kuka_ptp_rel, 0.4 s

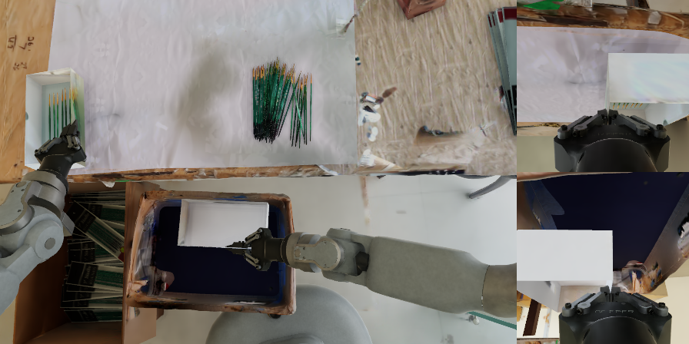R joints -36 52 -59 86 -148 -1 9, 335 54 -96, 21 79 -58, -96 26 0, 2. L joints 6 -31 70 -88 89 3 27, 658 297 70, 82 -9 -57, 12 99 1, 2. Camera 300 -71 858, 20 2 -98, -23 -97 -6

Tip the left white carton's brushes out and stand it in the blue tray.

R: PTP_REL {A1 -0.35, A2 1.52, A3 -0.52, A4 -3.36, A5 -0.43, A6 -2.16, A7 0.62}
R: GRIP(0.0)
L: PTP_REL {A1 -0.61, A2 -2.40, A3 -0.29, A4 -3.36, A5 -0.59, A6 -1.12, A7 5.31}
L: GRIP(0.4)
